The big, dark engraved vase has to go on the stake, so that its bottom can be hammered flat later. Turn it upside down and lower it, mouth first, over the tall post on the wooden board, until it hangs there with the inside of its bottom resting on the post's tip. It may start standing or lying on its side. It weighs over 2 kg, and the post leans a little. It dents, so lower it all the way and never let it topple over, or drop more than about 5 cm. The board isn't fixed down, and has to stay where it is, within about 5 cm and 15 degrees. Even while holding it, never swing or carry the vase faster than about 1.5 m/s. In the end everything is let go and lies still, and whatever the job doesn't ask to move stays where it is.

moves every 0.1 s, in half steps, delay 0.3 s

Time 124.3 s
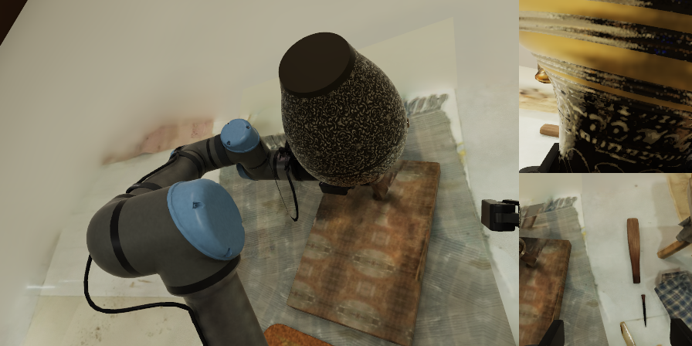C553 R533630300510588546597501477087 L481696364597497477477480405087

L502510499
L502510499
L502508499
L500506500
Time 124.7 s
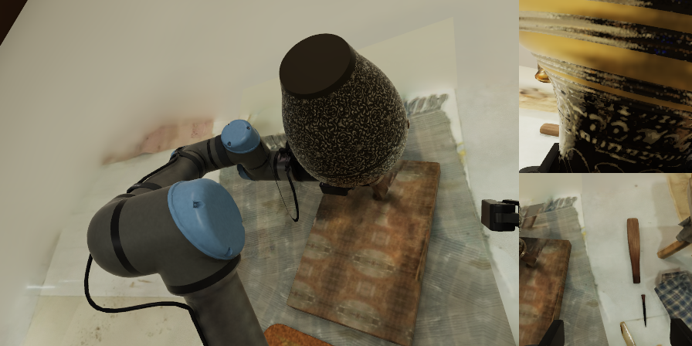C553 R533630300510588546597501477087 L481697364597497477477480405087

L499508498
L499506498
L501508497
L502508499
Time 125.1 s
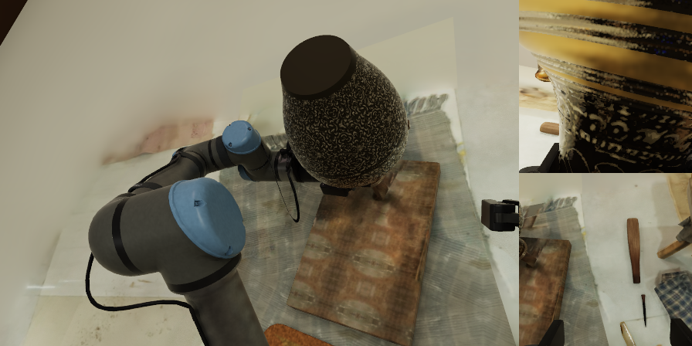C553 R533630300510588546597501477087 L481698364597497477477480405087

L502506499
L500506500
L500506500
L500506500
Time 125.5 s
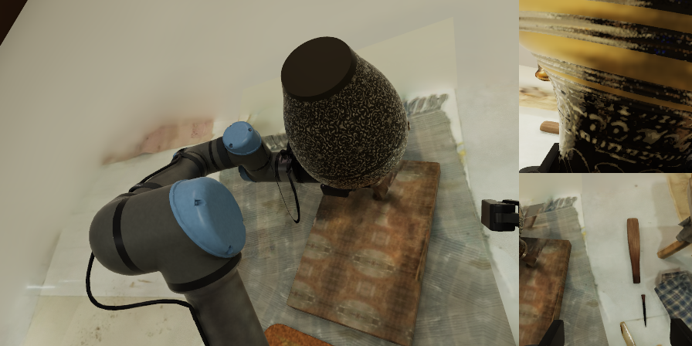C553 R533630300510588546597501477087 L481699364597497477477480405087

L500506500
L500506500
L500508500
L499508498
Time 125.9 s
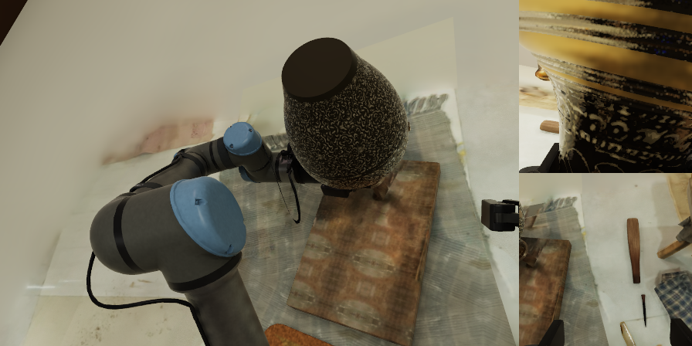C553 R533630300510588546597501477087 L481699364597497477477480405087

L499508498
L499508498
L500508500
L500508500
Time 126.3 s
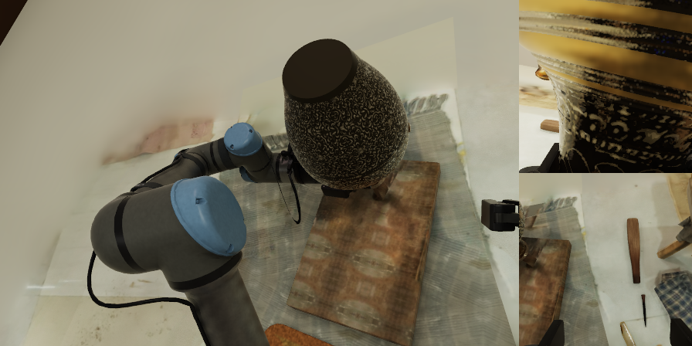C553 R533630300510588546597501477087 L481700364597497477477480405087

L499506498
L499506498
L501506497
L502508499
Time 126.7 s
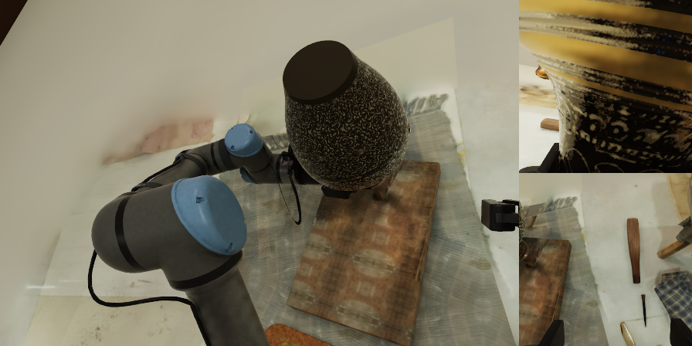C553 R533630300510588546597501477087 L481701364597497477477480405087

L500500500
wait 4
L500502500500500500514
hold
hold
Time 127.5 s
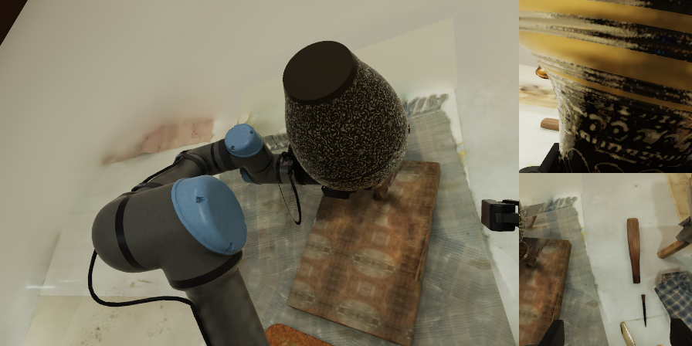C553 R533630300510588546597501477087 L481701364597497477477480405087

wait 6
L500502500506500499500
L500506500510500498500
L500508500514500496500
L500508500514500496500
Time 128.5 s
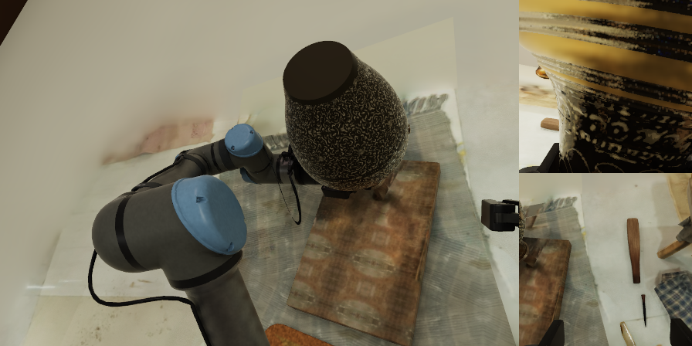C553 R533630300510588546597501477087 L481701364597497477477480405087

L500506500514500496500
L500506500514498498500
L492506501510498498500
L485506505
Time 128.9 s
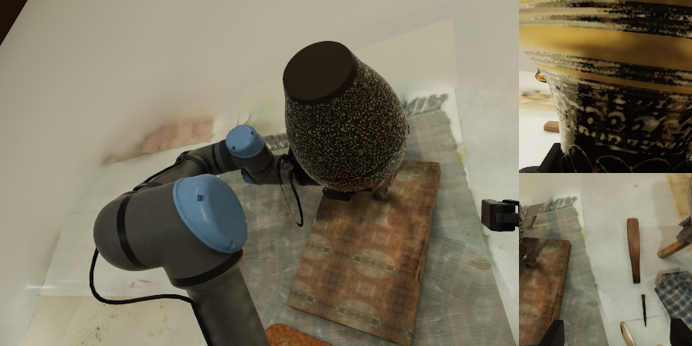C553 R533630300510588546597501477087 L480702364597497477477490403087

L475500507
L470502507
L468500508
L477500508
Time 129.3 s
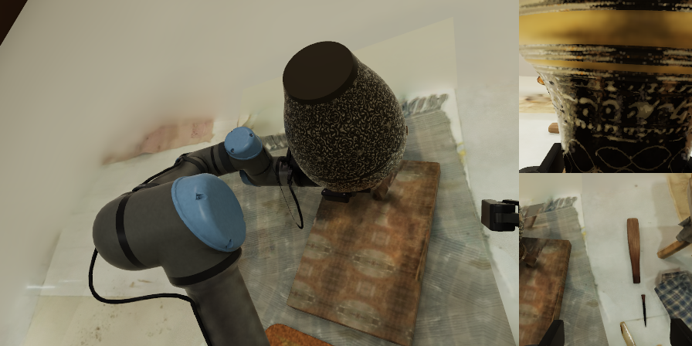C553 R533630300510588546597501477087 L479703364597497478478494403087

L477498508
L475498507
L467496508
L468496508
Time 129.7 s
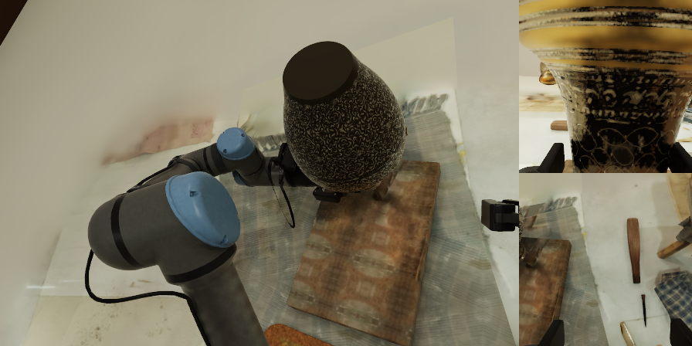C553 R533630300510588546597501477087 L474703365597497478477494403087

L467494508
L475496507
L476496506
L478496505
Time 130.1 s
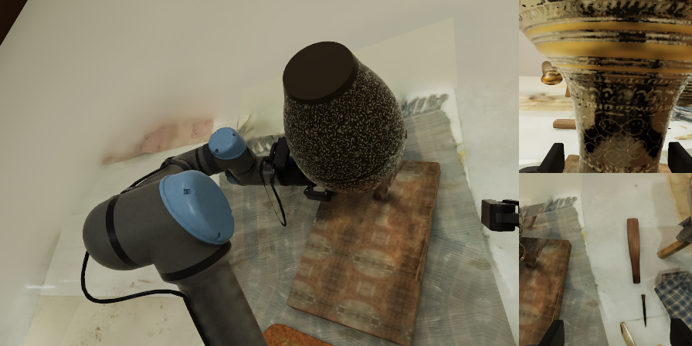C553 R533630300510588546597501477087 L468703366597497478478494403087

L476496506
L478496505
L480496505
L482496504
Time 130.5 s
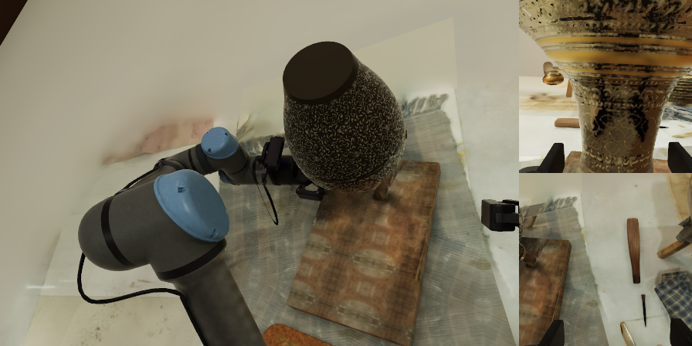C553 R533630300510588546597501477087 L464702367597497478478494403087

L485496505
L485496505
L486496504
L490498502
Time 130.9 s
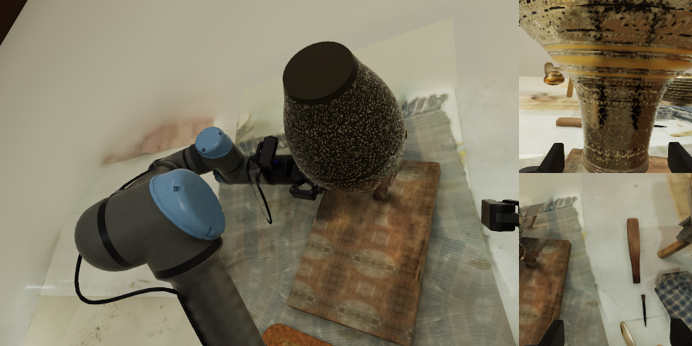C553 R533630300510588546597501477087 L461702368597497478478494403087

L492498501
L490498502
L491498504
L491498504
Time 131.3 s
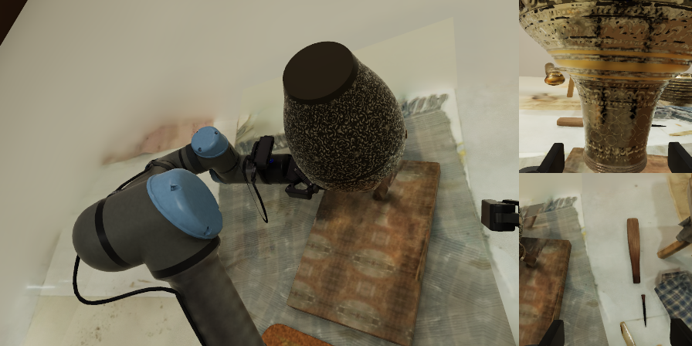C553 R533630300510588546597501477087 L458701369597497478478494403087

L493498503
L492498501
L494498501
L494498501
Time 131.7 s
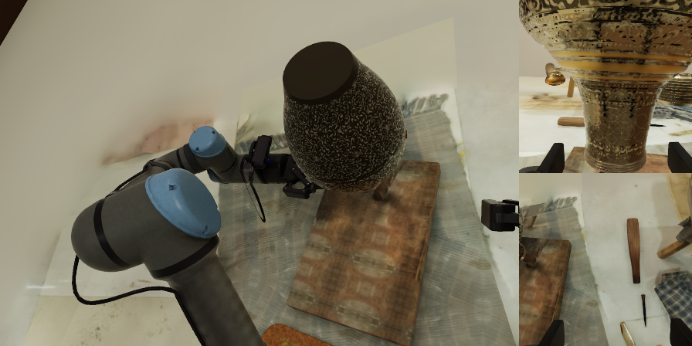C553 R533630300510588546597501477087 L457701369597497478478494403087

L495498502
L495498502
L495498502
L494498501
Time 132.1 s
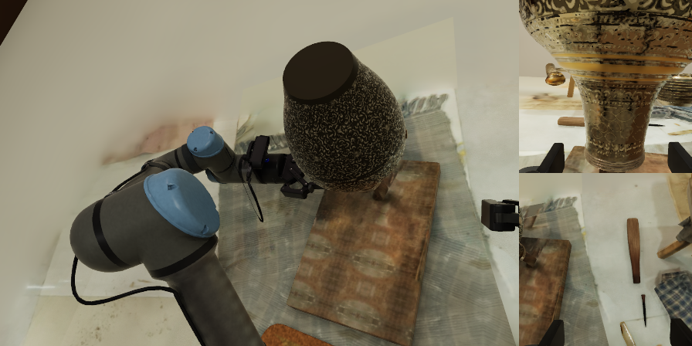C553 R533630300510588546597501477087 L456700369597497478478494403087

L494498501
L495498502
L495498502
L495498502
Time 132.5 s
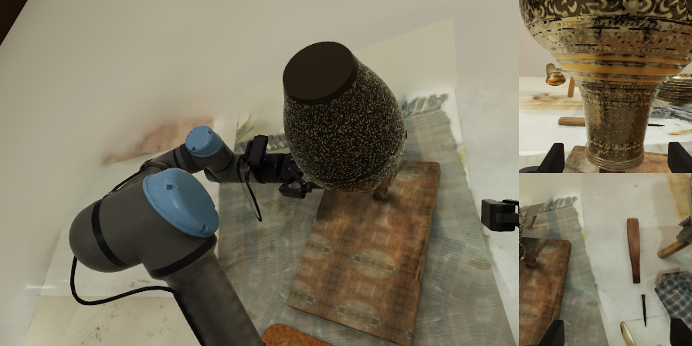C553 R533630300510588546597501477087 L455700370597497478478494403087

L496498500
hold
hold
hold
